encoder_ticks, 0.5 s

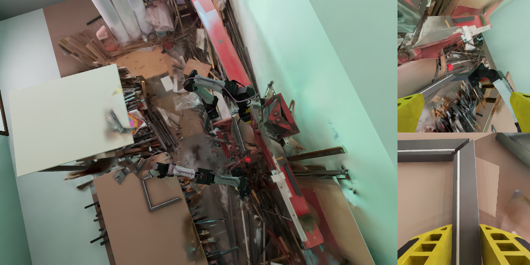R joints 148 156 119 -16 -20 -24, -569 -26 -54, -67 1 -74, 1 100 -1, 27. L joints -39 52 57 -42 32 -35, 154 73 267, 19 -83 -53, -42 -56 72, 94. Camera -248 -97 1397, 7 17 -98, 93 -36 0
3736,3817,3403,1868,1815,1778,27,1609,2645,2692,1567,2407,1646,94

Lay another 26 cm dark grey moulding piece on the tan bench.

3738,3823,3407,1884,1814,1782,0,1609,2645,2692,1567,2407,1646,94
